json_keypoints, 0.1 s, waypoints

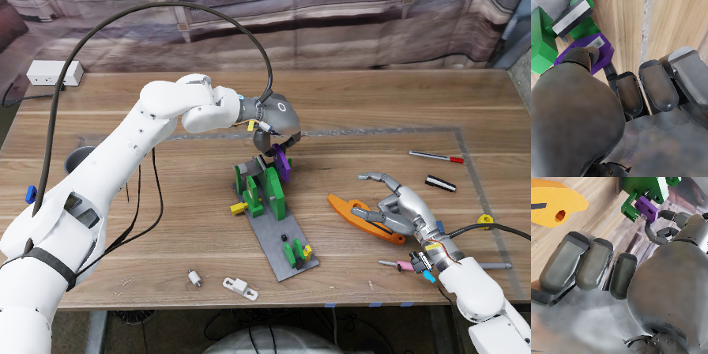R 487 -178 138, 27 94 -20, -93 31 20, 85, tips -55 -113 235, -55 -217 235, -14 -141 137, 7 -140 130, 21 -146 122. L 627 -16 129, 19 13 -97, 63 -78 2, 8, tips -54 161 215, -55 177 215, -25 149 131, -6 151 126, 10 156 118. Camera 37 28 877, 57 -1 -82, -3 -100 0
{"right": {"points": [454.7, -291.5, 161.9, 535.6, -194.3, 127.8, 437.9, -162.3, 148.5], "thumb": [-55.2, -113.2, 235.5], "index": [-54.7, -216.9, 235.5], "middle": [-13.6, -141.1, 136.8], "ring": [7.0, -139.8, 130.2], "little": [20.8, -146.3, 122.0]}, "left": {"points": [604.4, -31.1, 246.0, 636.2, -26.6, 129.5, 618.4, -4.5, 128.9], "thumb": [-53.6, 160.8, 214.8], "index": [-55.0, 177.0, 215.4], "middle": [-24.9, 149.4, 130.6], "ring": [-5.8, 150.9, 125.7], "little": [10.2, 155.9, 118.1]}}

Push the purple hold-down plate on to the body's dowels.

{"right": {"points": [454.5, -291.5, 161.8, 536.6, -194.8, 127.5, 436.9, -162.0, 148.6], "thumb": [-55.2, -113.3, 235.5], "index": [-54.6, -216.7, 235.6]}, "left": {"points": [603.2, -31.0, 241.1, 631.5, -23.0, 124.3, 618.9, -7.5, 124.0], "thumb": [-53.7, 160.6, 214.9], "index": [-54.9, 176.9, 215.3]}}
